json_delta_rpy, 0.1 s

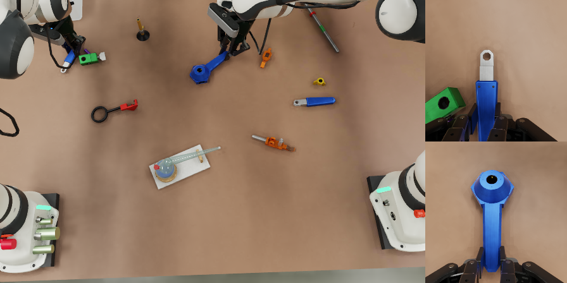R 506 -67 22, -27 36 -89, 80 59 0, 24. L 554 449 17, -12 5 -99, 41 91 0, 27. Camera -185 -6 1067, 34 0 -94, -5 -100 -2

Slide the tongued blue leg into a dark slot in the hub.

{"right": {"grip": 0.00}, "left": {"position": {"x": 0.3, "y": -1.8, "z": 9.1}, "rotation": {"roll": -0.2, "pitch": 0.0, "yaw": -1.8}, "grip": 0.00}}
